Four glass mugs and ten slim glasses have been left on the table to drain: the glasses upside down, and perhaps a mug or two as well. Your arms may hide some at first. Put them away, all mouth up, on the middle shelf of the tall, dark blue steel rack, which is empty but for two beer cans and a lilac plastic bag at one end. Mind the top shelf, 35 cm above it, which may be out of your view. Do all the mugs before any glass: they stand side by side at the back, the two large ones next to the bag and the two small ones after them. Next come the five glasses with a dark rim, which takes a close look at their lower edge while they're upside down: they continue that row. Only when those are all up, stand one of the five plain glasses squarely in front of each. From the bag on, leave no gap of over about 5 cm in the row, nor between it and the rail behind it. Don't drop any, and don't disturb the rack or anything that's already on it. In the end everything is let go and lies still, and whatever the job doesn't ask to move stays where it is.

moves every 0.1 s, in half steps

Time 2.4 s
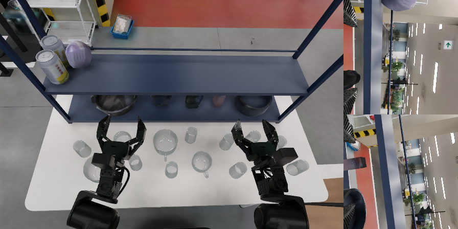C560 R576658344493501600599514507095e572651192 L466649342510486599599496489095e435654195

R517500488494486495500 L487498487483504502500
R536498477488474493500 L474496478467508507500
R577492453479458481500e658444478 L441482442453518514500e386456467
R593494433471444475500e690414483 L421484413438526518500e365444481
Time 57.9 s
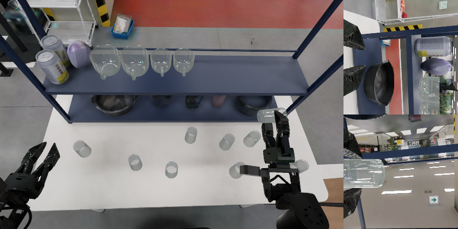C560 R589643339500478598499402478048e614631198 L405660314510526596599500489028e423639169

R402442558506504404490
R400452557505508402490
R396462556503508401490
R393468556503508398490
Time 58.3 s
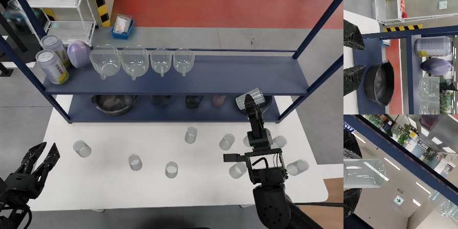C560 R568635350490481598432429479048e615633216 L405660314510526596599500489028e423639169

R396470553503506401490
R404472549503504408490
R421476540504502427490
R436474531504500442490
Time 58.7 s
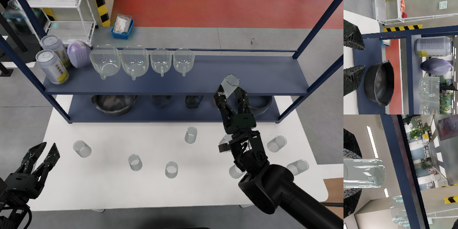C560 R550632359483489598403482482048e615631229 L405660314510526596599500489028e423639169

R453484522502500458490
R466482514504498472490
R484488508503498487490
R495492504
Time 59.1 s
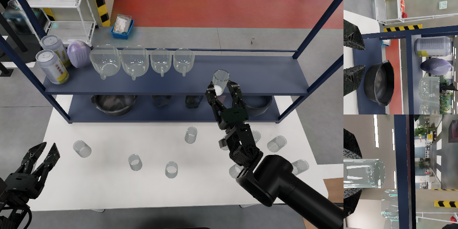C560 R545631362481491598402499481048e615629235 L405660314510526596599500489028e423639169

R499496502
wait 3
R496498522
R493500542
R486502573
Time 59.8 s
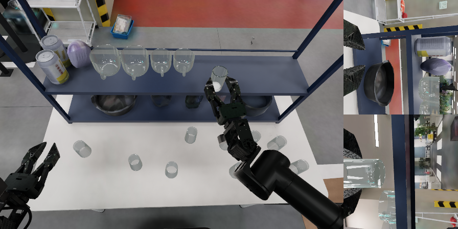C560 R543631368481491598402500481048e611631239 L405660314510526596599500489028e423639169

R482504598
R480502604
R481502599
R485506582
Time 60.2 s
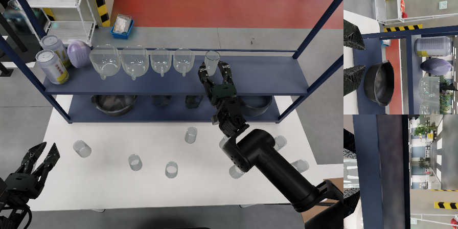C560 R540633387481491598402500480048e600635250 L405660314510526596599500489028e423639169

R486506567
R492512539
R494516518
R498514506
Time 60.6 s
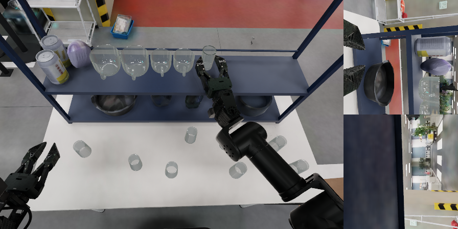C560 R539636395481491598402500481048e593635255 L405660314510526596599500489028e423639169

R497504500
hold
hold
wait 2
R500498500500500500514
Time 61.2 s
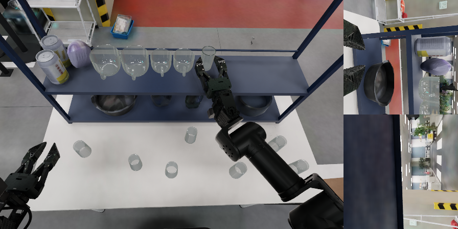C560 R538636395481491598402500481049e593635256 L405660314510526596599500489028e423639169

R500500500500502500509
R500500500500502500506
hold
hold
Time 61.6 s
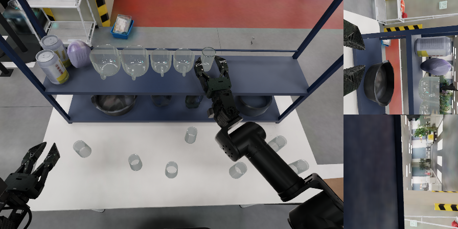C560 R538635395482491598402500481056e594635255 L405660314510526596599500489028e423639169

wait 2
R505500474
R510496447
R521498408494498518500
R527496380489496537500
